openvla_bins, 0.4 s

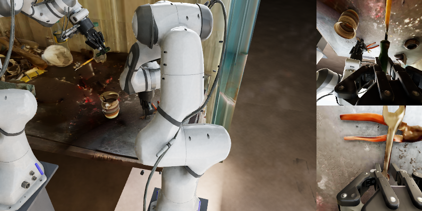R -57 46 1359, -1 79 62, 39 57 -72, 31. L -261 -262 1342, 57 77 29, 25 -50 83, 20. Camera 897, 0 -78 -62

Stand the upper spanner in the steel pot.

128 128 128 128 128 128 0 128 128 128 128 128 128 0
